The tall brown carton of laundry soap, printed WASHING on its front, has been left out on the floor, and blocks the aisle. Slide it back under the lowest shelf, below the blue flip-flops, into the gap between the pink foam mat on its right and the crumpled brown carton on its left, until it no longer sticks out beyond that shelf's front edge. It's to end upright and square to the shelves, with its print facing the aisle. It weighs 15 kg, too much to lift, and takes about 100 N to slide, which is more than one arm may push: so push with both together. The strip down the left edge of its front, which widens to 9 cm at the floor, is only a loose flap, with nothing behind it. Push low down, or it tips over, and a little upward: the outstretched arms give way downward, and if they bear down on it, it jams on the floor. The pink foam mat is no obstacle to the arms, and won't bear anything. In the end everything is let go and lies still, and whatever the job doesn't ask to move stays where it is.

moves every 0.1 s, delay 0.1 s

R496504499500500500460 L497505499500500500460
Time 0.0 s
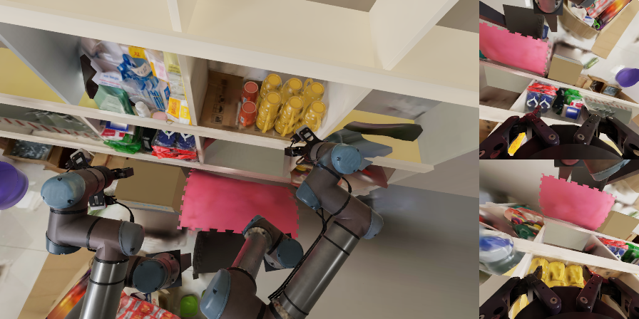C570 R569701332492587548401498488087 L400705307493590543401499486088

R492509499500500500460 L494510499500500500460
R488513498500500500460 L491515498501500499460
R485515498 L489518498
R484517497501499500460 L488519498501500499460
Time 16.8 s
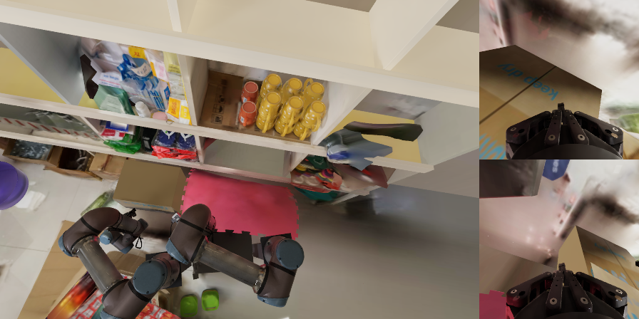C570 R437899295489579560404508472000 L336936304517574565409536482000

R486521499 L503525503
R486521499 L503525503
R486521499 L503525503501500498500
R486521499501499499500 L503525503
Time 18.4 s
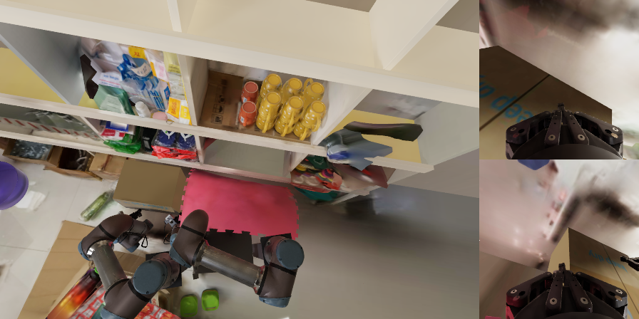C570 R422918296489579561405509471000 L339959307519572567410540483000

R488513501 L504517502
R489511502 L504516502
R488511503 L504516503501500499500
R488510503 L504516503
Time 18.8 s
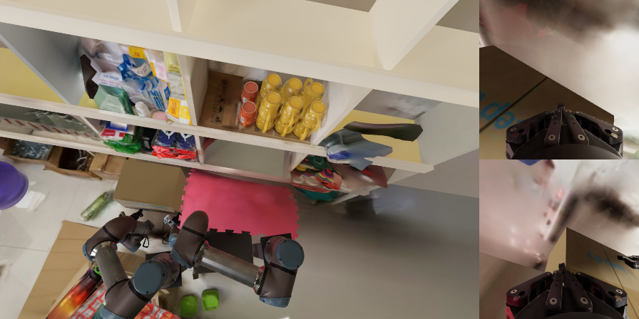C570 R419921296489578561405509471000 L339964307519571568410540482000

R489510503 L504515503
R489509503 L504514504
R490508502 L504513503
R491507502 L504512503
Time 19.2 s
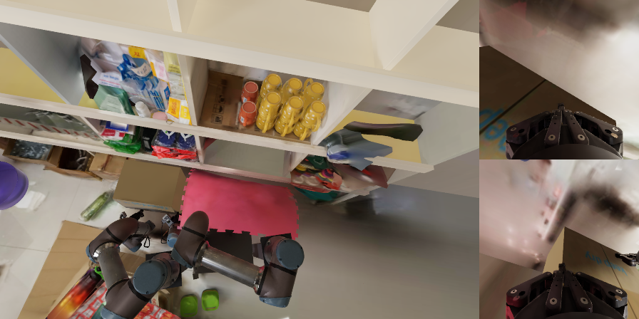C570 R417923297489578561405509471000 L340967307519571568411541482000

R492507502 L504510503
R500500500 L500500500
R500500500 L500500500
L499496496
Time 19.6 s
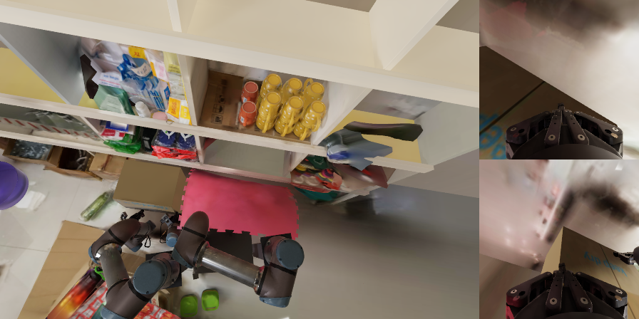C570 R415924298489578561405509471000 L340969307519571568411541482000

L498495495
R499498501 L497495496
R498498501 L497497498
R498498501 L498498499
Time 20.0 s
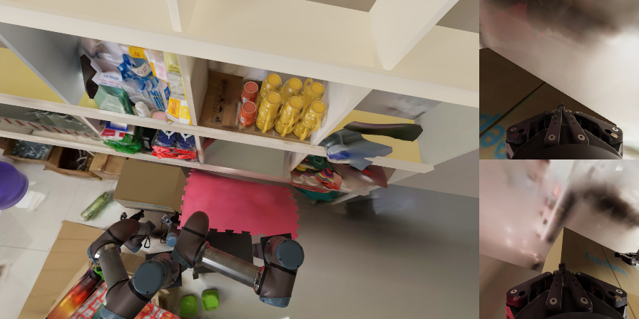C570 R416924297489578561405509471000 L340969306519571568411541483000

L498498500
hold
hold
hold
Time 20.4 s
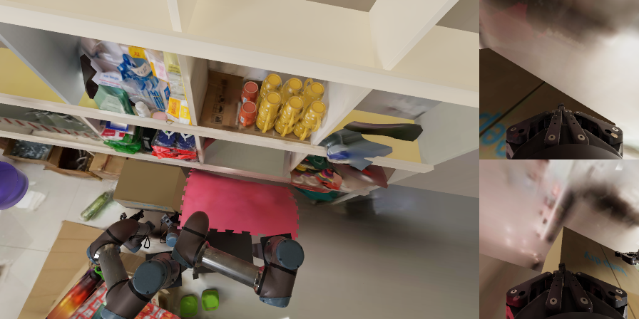C570 R415924298489578561405509471000 L339968306519571568411541483000

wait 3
R498501499 L500503500
R496502499 L500505499500499500500
R495503498500499501500 L499507499
R494503498 L500509497
R494504497 L500509497
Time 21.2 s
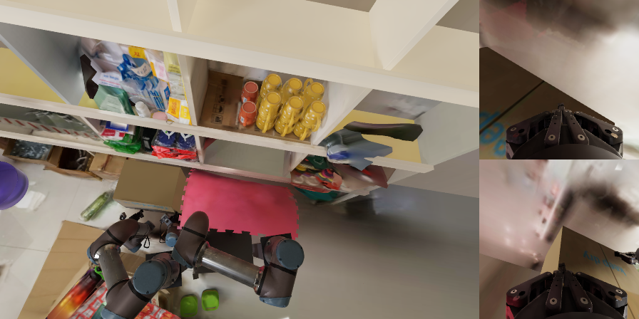C570 R414924298488578561405509470000 L339968306519570569411541483000

R495505497 L500509497
R496505496500499501500 L500508497
R497505497 L500507497
R497505497 L500507498
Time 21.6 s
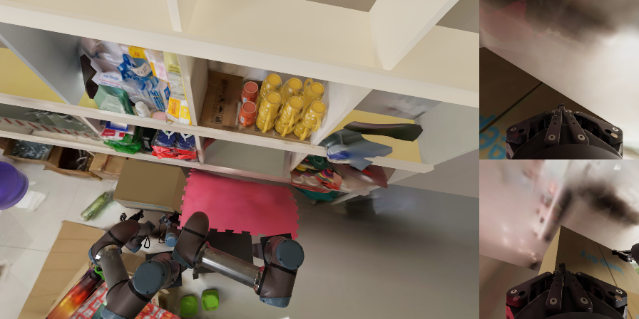C570 R412924298487578561405508470000 L339970306519570569411541482000

R497504498 L500507498501499500500
R498504498 L500506498
R498504498500499501500 L501506499
R498504498 L501506499
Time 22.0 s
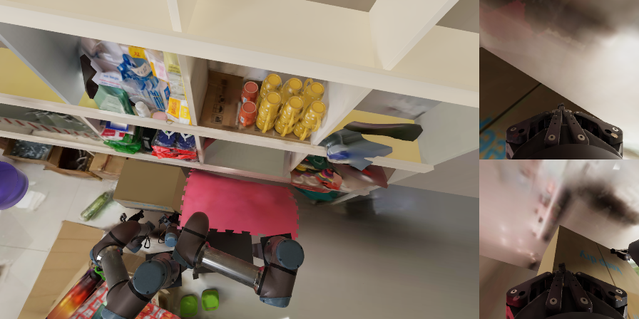C570 R411924298486578561405507470000 L338971306518570569411541482000

R498504498 L501506499
R498504499 L501506499
R498504499 L501505499
R498504499 L501505499
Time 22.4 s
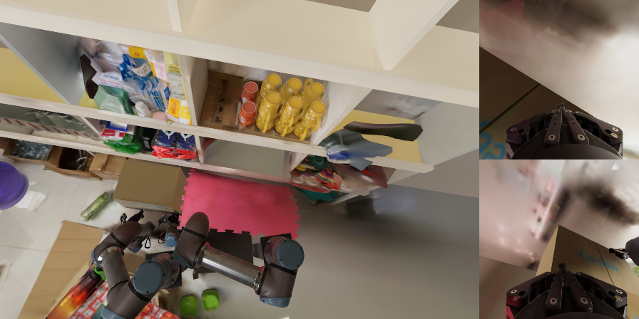C570 R410925298485578561405507469000 L338972306518570569411541482000

R498504499 L501505499
R499505499500499500500 L501505499
R499504498 L501505499
R500504498 L501504499
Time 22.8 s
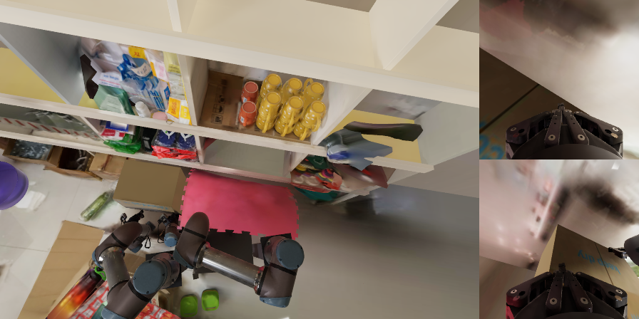C570 R409925298485577561405506469000 L338973306518570569411541482000

R501503498 L501503499
R501503498 L501503499
R502503498 L502502498
R502502498 L502502498
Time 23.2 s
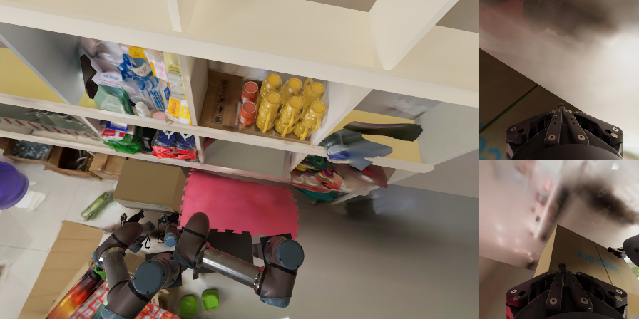C570 R409925298485577561405506468000 L338974306518570569411541482000

R501502498 L501501499
hold
hold
hold
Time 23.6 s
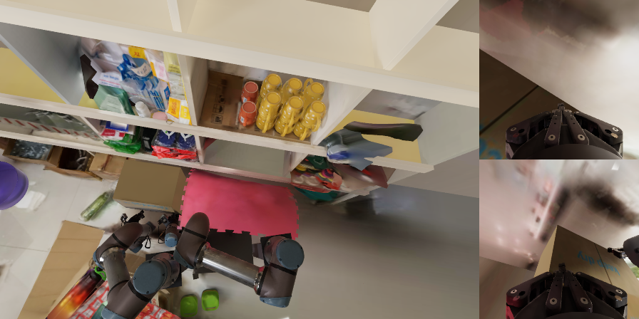C570 R409926297484577561405506468000 L338974306518570569411541482000

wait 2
R500498502 L500497502
R500497504 L500495504
R500496507 L500493507
R500495508 L499491510
R499494510 L499491511
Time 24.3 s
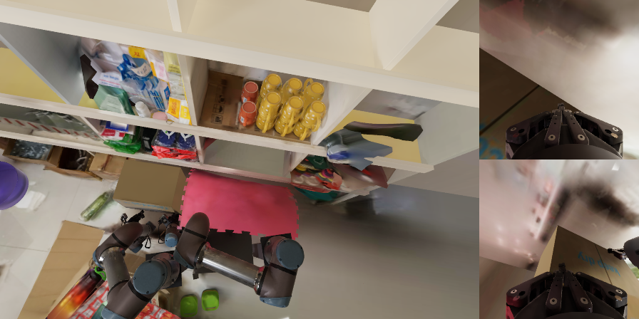C570 R410926298485578561405507468000 L339974306518570569411542482000

R498493510 L499490511
R498493510 L499489512
R498492511 L499487514
R498491512 L499486515
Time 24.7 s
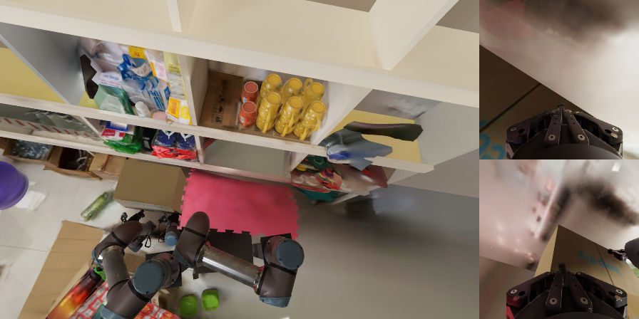C570 R410926299485578561406507468000 L339973307518570569411542481000

R498490513 L498484516
R498489514 L498483518
R497488516 L497481519
R497489516 L497481520503501501500
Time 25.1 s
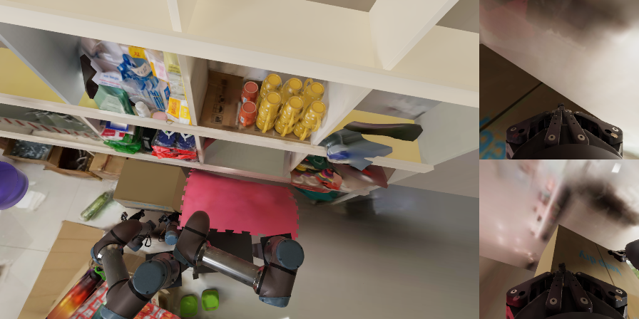C570 R410925300485578560406507467000 L340972308518571568412542480000

R498490515 L497483519503501501500
R499491515 L497484518503501501500
R499491515502501500500 L497485518503501501500
R500491516 L497485519503501502500
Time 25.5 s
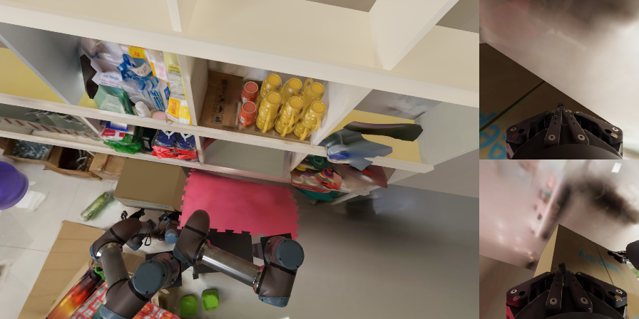C570 R410925301485578560406507467000 L340970310518571568412542480000

R500492516502502499500 L497485519503501502500
R501492518502502499500 L498485520503501502500
R501492518502502498500 L498485520502501502500
R501492518502502498500 L498485520502501502500
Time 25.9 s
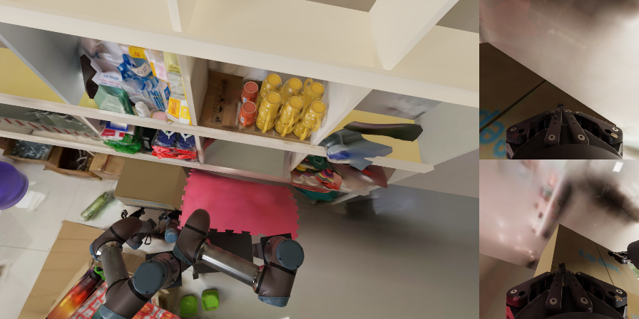C570 R410924303485578561406508467000 L340968312518571568412542480000

R502492519502502498500 L498484521503502502500
R502492518502501498500 L498484521503501502500
R502492518502501498500 L498484521503501502500
R502492519502501498500 L498483522503501502500
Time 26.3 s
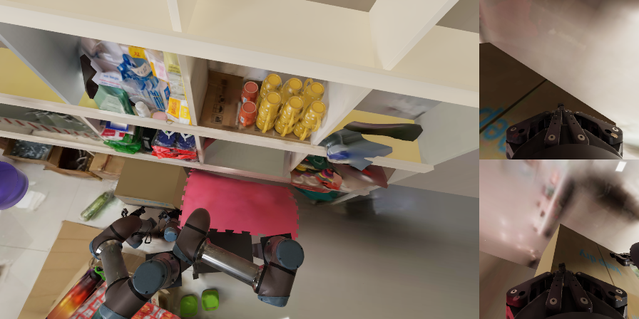C570 R411924305487578561406510468000 L341967314518571568411542480000

R502492519502502498500 L498484521503501502500
R502492519503502498500 L498484521503501502500
R502492519503502498500 L498484521503501502500
R502492519503502498500 L498484522503502502500
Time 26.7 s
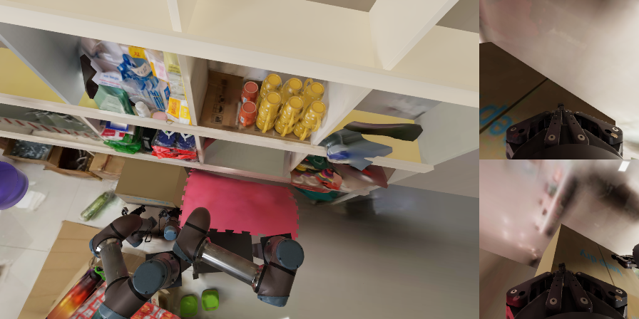C570 R411923307489578561406512468000 L341966316518571568411542480000

R502492519503502498500 L498483522503502502500
R503492519502501498500 L498484522503502502500
R503492519502501498500 L498484522503501502500
R503492519 L499483522503501502500
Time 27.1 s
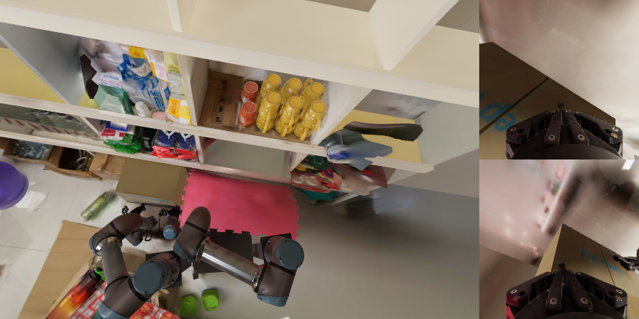C570 R412923310491578562406514468000 L342964319518571568411541480000

R503492518502502499500 L498483522503501502500
R503491518502502499500 L499483522503501502500
R503491519502502498500 L499483523503501502500
R502491518503502498500 L498483523503501502500
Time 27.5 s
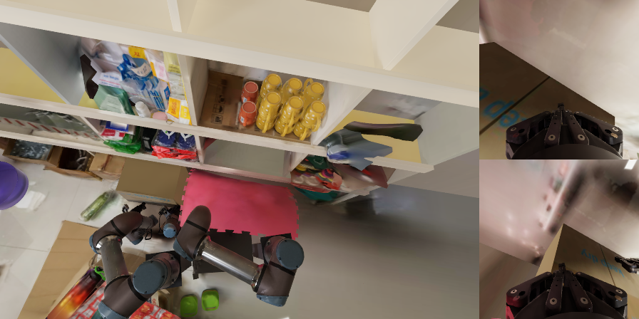C570 R413922312492578563406516468000 L343963321517571568411541480000

R503492519503502498500 L498483523503501502500
R502492519503502498500 L498483523503502502500
R502493518502501498500 L498483522503501502500
R503493518502501498500 L499483522503501502500
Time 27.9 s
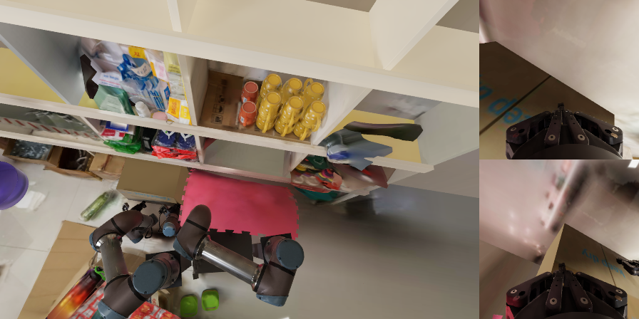C570 R413922314493577563407518469000 L343961323517571569411541480000

R503493519502501498500 L499483523503501502500
R503493519502501498500 L499483522503501502500
R504493518502502498500 L499483522503502502500
R504493518502502498500 L499483522503502502500
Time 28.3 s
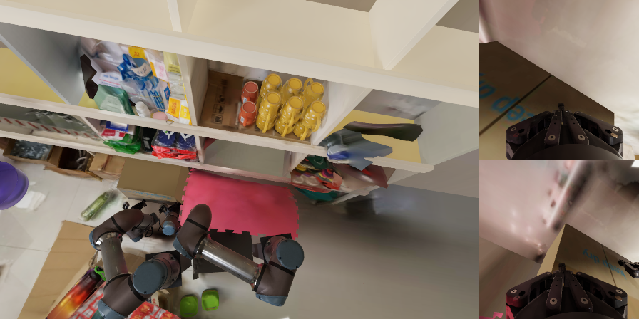C570 R413921316495577564407519469000 L344960325517571569411540480000

R504492519502502498500 L499483523503502502500
R504493519502502498500 L499483523503501502500
R504492519503502498500 L499482524503501502500
R503492516502502498500 L499483522503501502500
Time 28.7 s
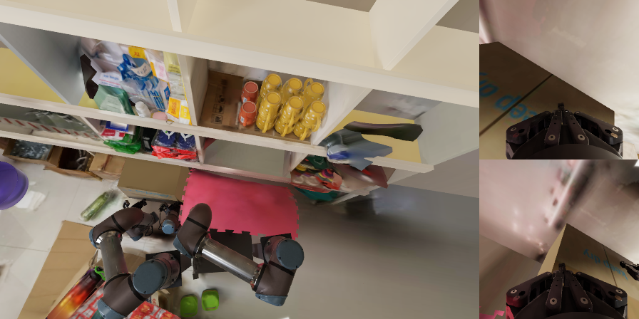C570 R414921319497577564407522469000 L344959328517571568410540481000

R503493515502501499500 L499484521503501502500
R502493514502501499500 L498484520503501502500
R503493514 L499484519503501502500
R502492514502501499500 L498483520503502502500
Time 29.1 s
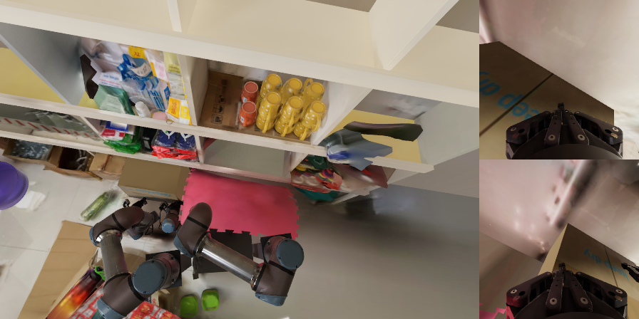C570 R415921320498576565408523470000 L345958329516571568410539480000

R502492515502502499500 L498482522503502502500
R503491515502502499500 L499481523504502502500
R501491513 L497482521504501502500
R501492512 L497483519504501502500
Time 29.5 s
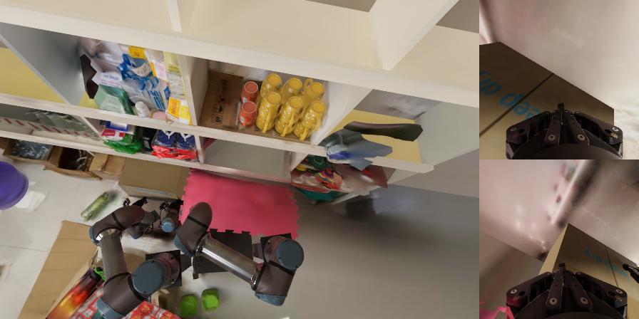C570 R415920321499576565408524470000 L345957330516571568410539480000

R502492511502501499500 L498484518503501502500
R502493511 L498485517503501502500
R502493511 L498485517503501502500
R502494511 L498485517503502502500
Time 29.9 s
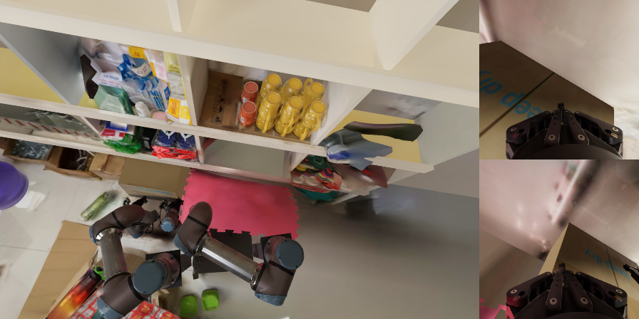C570 R415919322499576565408525470000 L345956331516571568410539480000

R502494510 L498485517503502501500
R502493511 L498484518504502502500
R501493511502502499500 L497483519504502502500
R501493511 L497483519504501502500
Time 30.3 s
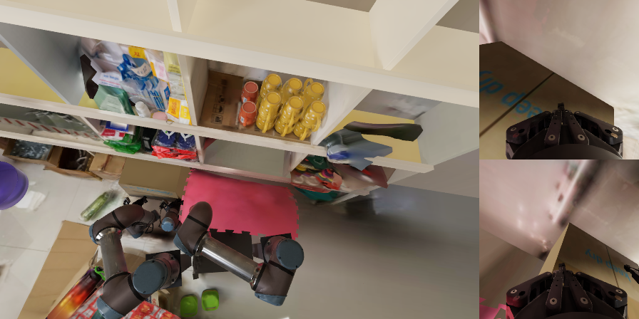C570 R415919323500576566408526470000 L346955331516572568410539480000

R501492511 L497483519504501502500
R501492510 L497484517503501501500
R502493509 L497485517503501501500
R502493509 L497485517503501502500
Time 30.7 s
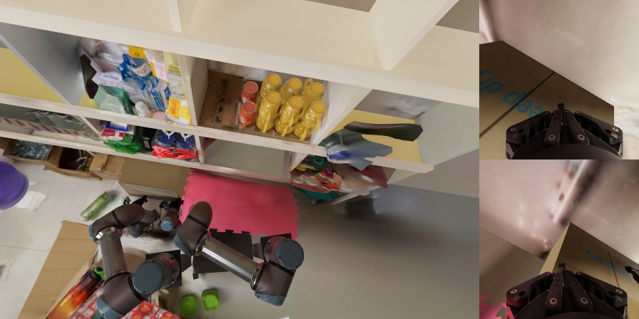C570 R416919324501575566408527471000 L346954333516571568410539480000

R502494509 L498485517503502502500
R502494509 L498486515503501502500
R502495508 L498486515503502502500
R502495508 L498486514504502501500
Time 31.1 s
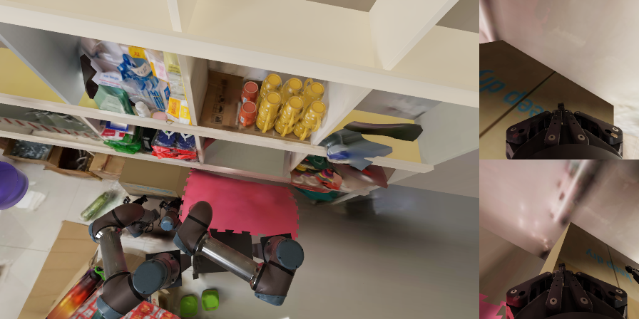C570 R416918324501575566408527471000 L346954333516572568410538480000

R502495507 L498486514504502501500
R501495507 L497486514504501501500
R500500500500500500500 L500500500500500500500
hold
R500500500 L500500500
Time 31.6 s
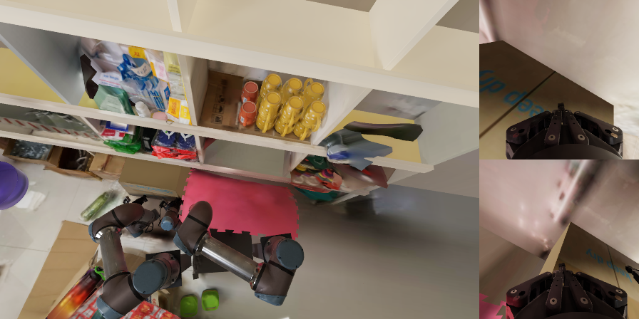C570 R416918324501575566408527471000 L346954333516572568410538480000

R499498500 L499499500
R499497501 L499497500
R499496501 L499497500
R498496501 L498497499
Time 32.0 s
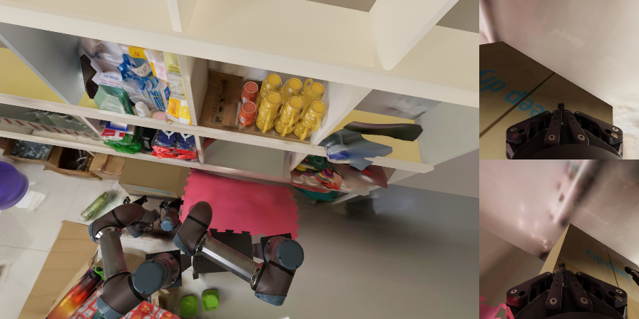C570 R416919323501576565408527470000 L346954332515572568410538480000

R498496500 L498497500
R498496499 L498497500
R498497500 L498497501
R498497500 L499498501
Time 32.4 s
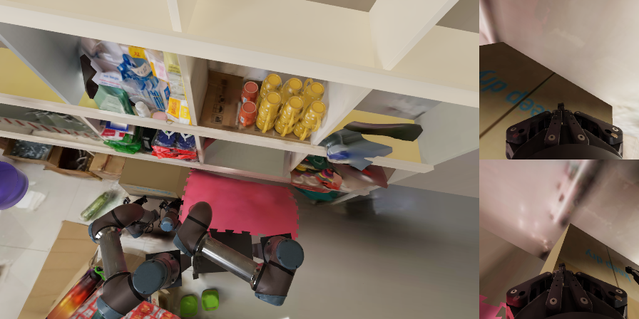C570 R416919323501575566408527471000 L346954332516572568410538480000

R498497501 L499498502
R498497501 L499498502
R498497501 L499498502
R498497501 L499498502
R498497501 L499498501
R499498501
R499498501
hold
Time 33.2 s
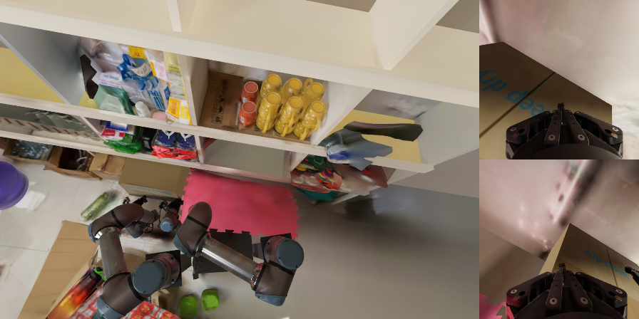C570 R415918323501575566408527471000 L345953332515572568410538480000

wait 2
R499504499500500502500 L499506499501500501500
R499509497500501503500 L498512497501501502500
R498514495499501505500 L497517495
R498519494499501505500 L496522493501502503500
R499521493499501505500 L497523492
R500522494499500504500 L498524493
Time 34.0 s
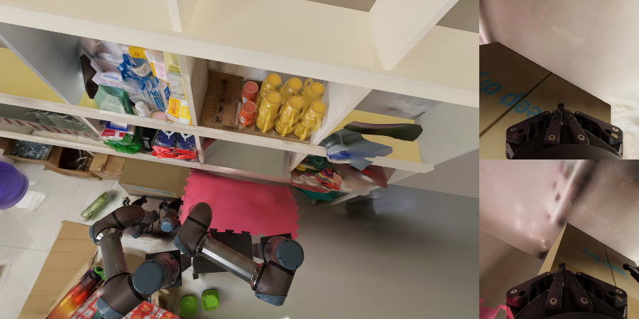C570 R414920322499575566407523472000 L344956332515571569409536482000

R500522495499500504500 L498524494500501502500
R500522496499500503500 L499524495
R500521498499500503500 L499523496
R501520498 L499522496500501501500
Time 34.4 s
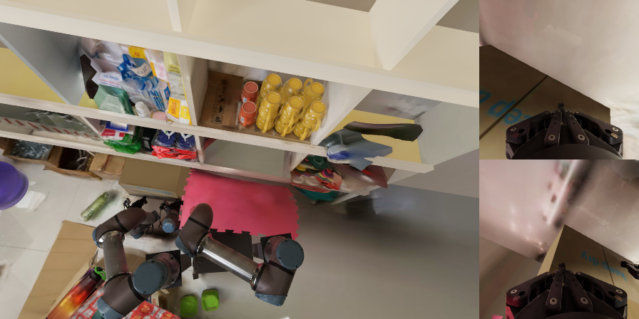C570 R413924321496575566406520472000 L343961331514571569408535483000

R501519499 L499521496
R502516499499500502500 L500518496
R502515500 L500516497
R502514500 L501515497
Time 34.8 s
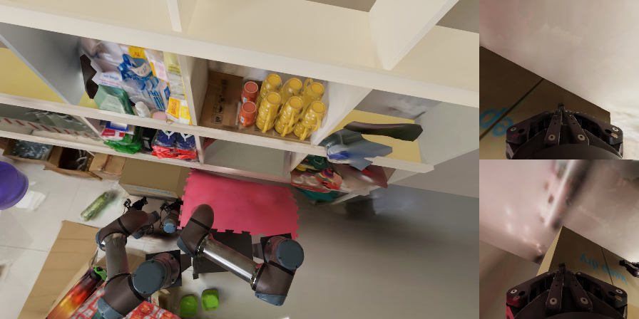C570 R413928321495576565406518472000 L342965331514570570407534484000

R502513501 L501514498
R502512501 L501514498
R502511501 L501513498
R502511501 L501512498
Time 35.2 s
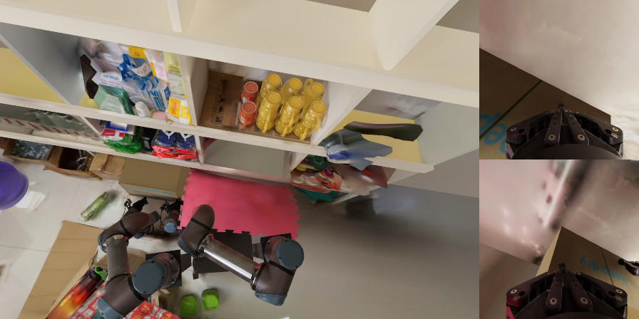C570 R413930321494576565406517471000 L342967332514570570407534484000

R503511500 L502511498
R503510500 L502510497
R503509500 L502510497
R503509500 L502509497
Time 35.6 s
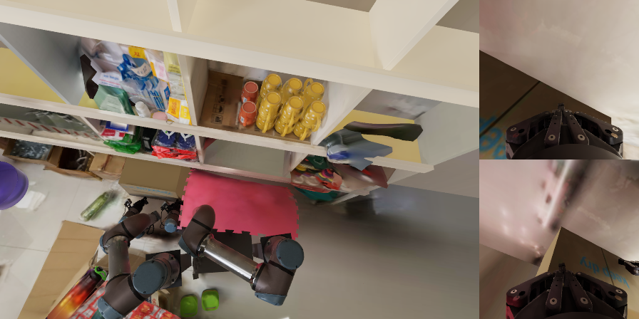C570 R413932321494576565406517471000 L342969332514570570407534484000

R503508500 L502509497
R503508500 L502508497
R503508500 L502508497
R503508500 L502508497
